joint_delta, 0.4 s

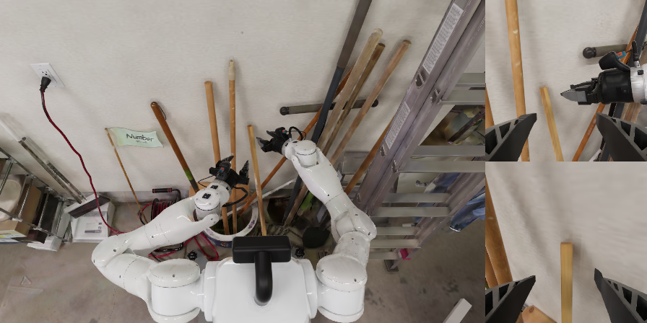R joints -45 -60 45 -70 51 28 11, 654 -71 897, 71 57 -42, 57 -81 -14, 60. L joints 57 -37 -37 -133 -76 19 45, 466 44 1002, 86 -41 -30, -40 -91 10, 60. Camera -116 41 1937, 53 -1 -85, -2 -100 0

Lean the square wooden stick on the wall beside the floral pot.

done
